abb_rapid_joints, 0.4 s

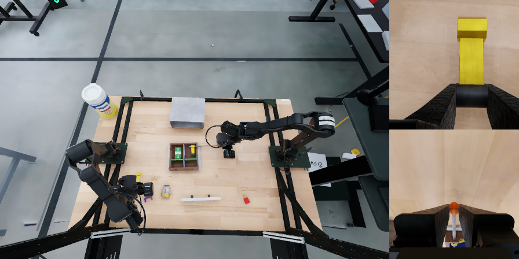R joints -12 93 41 -9 -6 -14, 55 -122 30, -2 49 -87, -100 -6 -1, 12. L joints -56 111 66 -73 -15 -155, -165 304 44, 49 4 -87, 7 -100 0, 20. Camera -243 14 920, 40 1 -92, 2 -100 0
T_ROB_R: MoveAbsJ [-12.0,92.7,40.8,-9.3,-6.4,-14.4], vmax, fine, tool0;
T_ROB_R: g_MoveTo 11.8;
T_ROB_L: MoveAbsJ [-55.7,111.4,66.3,-72.6,-14.9,-155.2], vmax, fine, tool0;
T_ROB_L: g_MoveTo 19.7;

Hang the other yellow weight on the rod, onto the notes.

T_ROB_R: g_MoveTo 0.0;
T_ROB_L: MoveAbsJ [-51.4,111.0,67.7,-74.7,-17.5,-151.7], vmax, fine, tool0;
T_ROB_L: g_MoveTo 0.0;
